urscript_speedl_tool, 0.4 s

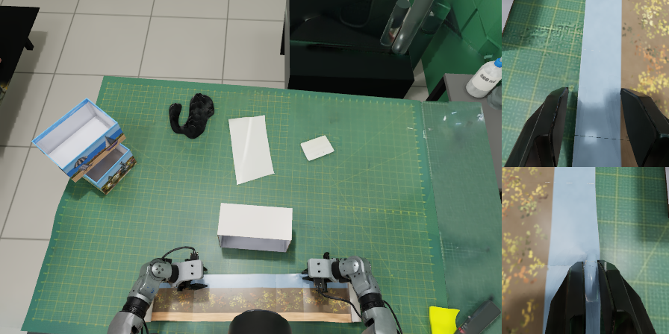R 180 1134 203, -70 71 0, 1 1 100, 9. L -117 1124 193, 70 71 2, 5 -2 -100, 40. Camera 1151, 1 90 44, 100 -2 0

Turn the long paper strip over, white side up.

speedl(in_tool([0.000, 0.000, 0.000, 0.00, 0.00, 0.00]), a=5) # right
rq_move(255) # right
speedl(in_tool([-0.007, 0.000, 0.017, 0.00, 0.00, 0.00]), a=5) # left
rq_move(127) # left
